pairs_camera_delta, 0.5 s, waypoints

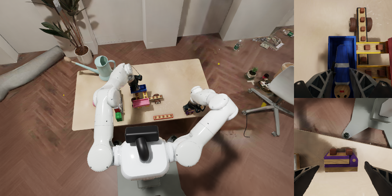R 347 89 1358, 2 47 88, -95 29 -13, 81. L -76 -83 1341, 31 39 87, 18 87 -46, 25. Camera 1304, -2 -46 -89

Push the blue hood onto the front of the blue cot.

R: position x=+0 y=+0 z=+0 rotation rx=-0.1 ry=+0.0 rz=+0.0 grip=+1 | L: position x=+0 y=-2 z=+0 rotation rx=+0.1 ry=+0.4 rz=-0.2 grip=+15
